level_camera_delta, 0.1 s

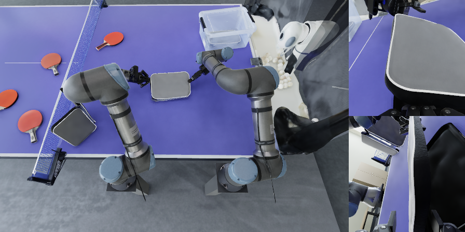R 87 1009 788, -79 28 -54, -3 87 49, 49. L -170 1023 808, 86 48 14, 2 25 -97, 0. Camera 1094, -1 89 46, 100 1 0

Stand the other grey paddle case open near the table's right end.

R493502499499500500458 L500500500500500500499
